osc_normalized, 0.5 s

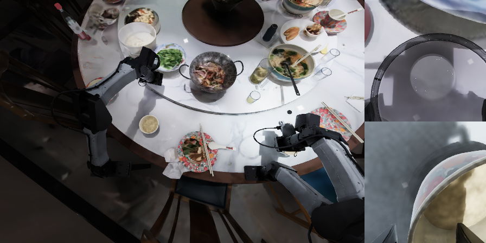R 132 -476 50, -2 -18 -98, 1 -98 18, 45. L 506 198 72, 40 -5 -92, -17 -99 -2, 81. Camera 42 1 718, 31 3 -95, 2 -100 -3

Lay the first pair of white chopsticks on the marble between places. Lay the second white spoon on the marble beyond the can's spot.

[0.060, -0.117, 0.316, -0.006, -0.026, 0.050, 0.07, -0.295, -0.158, 0.213, -0.015, -0.010, -0.208, -0.66]
